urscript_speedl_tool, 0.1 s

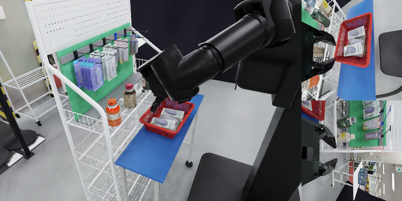R 179 530 1239, -86 30 41, 42 0 91, 56. L 25 583 835, -24 92 30, -44 17 -88, 54. Camera 618, 0 54 84, 100 0 0

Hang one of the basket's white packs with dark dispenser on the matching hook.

speedl(in_tool([0.000, 0.000, 0.000, 0.00, 0.00, 0.00]), a=5) # right
rq_move(95) # right
speedl(in_tool([0.018, -0.134, 0.024, -0.20, 0.30, 0.24]), a=5) # left
rq_move(99) # left
